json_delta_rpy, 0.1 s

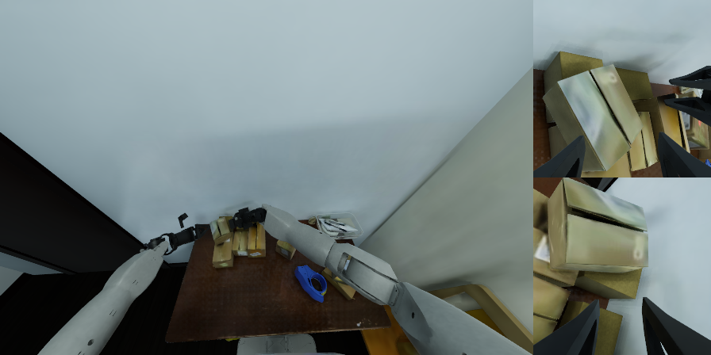R 603 233 200, 20 75 -63, 75 30 59, 34. L 545 377 223, 66 -57 -49, -15 -74 66, 55. Base. Camera 156 61 932, 74 0 -67, 0 -100 0

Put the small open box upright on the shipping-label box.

{"right": {"position": {"x": 2.2, "y": 3.7, "z": 1.6}, "rotation": {"roll": 0.0, "pitch": -0.5, "yaw": 0.2}, "grip": 0.32}, "left": {"grip": 0.62}}
